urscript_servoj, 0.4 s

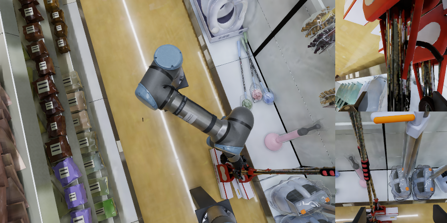R joints -73 -54 -112 -78 81 16, 373 -426 1067, 46 -2 -89, -2 -100 1, 88. L joints -136 -197 -71 52 73 167, 319 -283 241, 32 -76 -57, 74 57 -34, 88. Camera -118 2 1645, 6 18 -98, 95 -30 0
servoj([-1.2715, -0.9381, -1.9611, -1.3568, 1.4222, 0.2752]) # right
rq_move(0) # right
servoj([-2.3813, -3.4339, -1.2469, 0.9077, 1.2788, 2.9086]) # left
rq_move(0) # left

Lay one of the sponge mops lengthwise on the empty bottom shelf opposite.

servoj([-2.3815, -3.4359, -1.2413, 0.9029, 1.2791, 2.9068]) # left
